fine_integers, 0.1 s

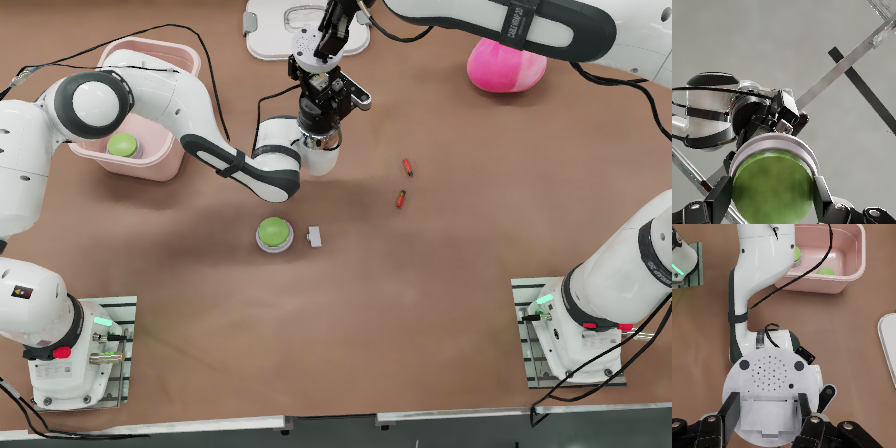R 343 -29 491, 4 37 -93, 99 -17 -3, 48. L 345 -17 443, 1 -4 100, 73 68 3, 66. Camera -272 -23 1195, 39 -1 -92, -5 -100 -1
34281,-2869,49120,-21847,-18341,-3893,4793,34497,-1671,44348,392,235,-8236,6572

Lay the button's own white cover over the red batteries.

34263,-2858,49111,-21842,-18318,-3882,6441,34446,-1583,44391,376,205,-8243,2642
